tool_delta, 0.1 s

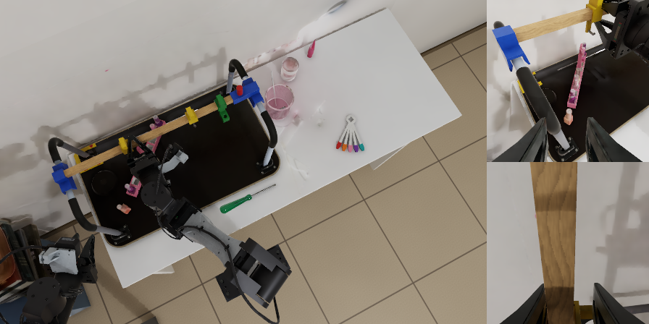R -271 979 314, -46 1 89, 1 100 -1, 37. L -367 952 71, 7 46 89, 100 0 -8, 33. Camera 1249, 0 97 26, 100 0 0

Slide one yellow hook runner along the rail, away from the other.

R492495502502502501500 L500500500500500500501
